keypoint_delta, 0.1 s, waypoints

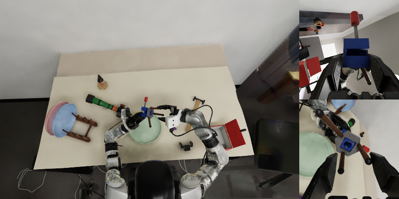R 59 780 302, -86 40 33, -6 -72 69, 52. L -22 831 314, 75 -53 40, -49 -85 -20, 41. Camera 1023, 1 90 43, 100 -1 0

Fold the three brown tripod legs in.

R503503494499497505500503498 L501501500518533508479464491
